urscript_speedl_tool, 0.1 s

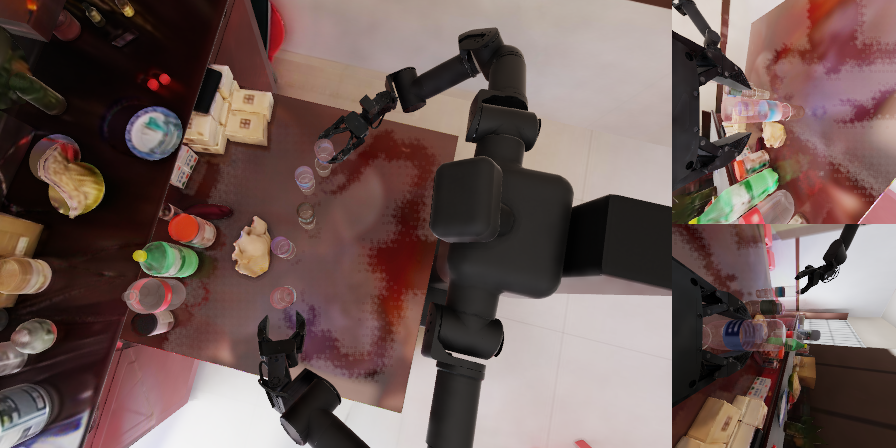R -40 1149 421, -76 15 -63, -65 -5 76, 55. L -153 1110 -73, -9 74 67, -99 0 -14, 79. Camera 1349, 0 99 17, 100 0 0

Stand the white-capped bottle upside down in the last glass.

speedl(in_tool([0.004, 0.016, 0.005, -0.09, 0.18, 0.10]), a=5) # right
rq_move(220) # right
speedl(in_tool([0.000, 0.000, 0.000, 0.00, 0.00, 0.00]), a=5) # left
rq_move(58) # left
